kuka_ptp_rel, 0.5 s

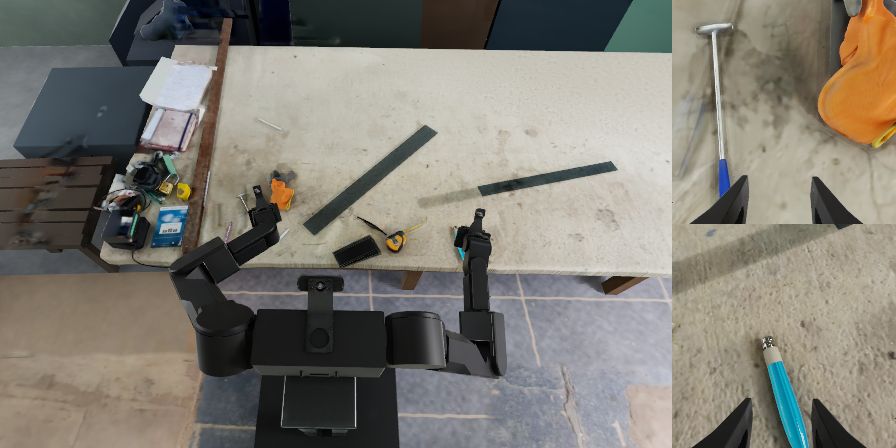R joints -5 40 -7 -95 -38 -10 59, 450 -474 119, 69 -14 -71, -21 -98 -1, 31. L joints 46 -31 -66 91 59 72 -43, 538 236 83, 62 21 -76, 33 -94 1, 33. Camera -190 -35 1278, 50 1 -87, 2 -100 0

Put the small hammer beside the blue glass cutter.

R: GRIP(32.3)
L: PTP_REL {A1 -1.33, A2 0.11, A3 3.33, A4 -3.54, A5 -0.29, A6 -0.01, A7 0.49}
L: GRIP(32.8)
